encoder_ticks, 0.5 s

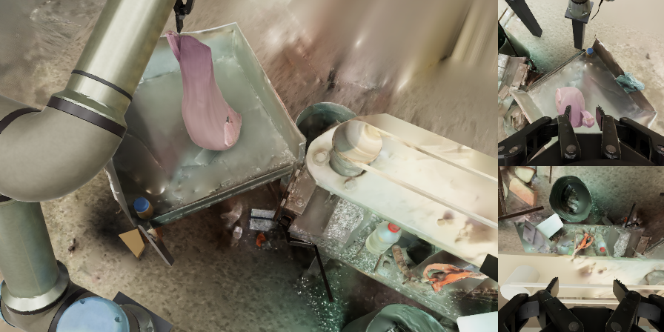R joints 45 -127 111 -96 -70 -41, 378 -319 428, 49 1 -87, -2 100 0, 88. L joints 95 -67 46 -60 -92 -10, 572 438 423, -18 -5 -98, -27 96 0, 44. Camera 82 -28 991, 42 23 -88, 48 -88 0
2561,608,3307,957,1252,1577,88,3134,1287,2576,1368,1000,1937,44

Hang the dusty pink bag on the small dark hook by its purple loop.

2561,608,3307,957,1252,1577,88,3145,1325,2532,1362,998,1937,34
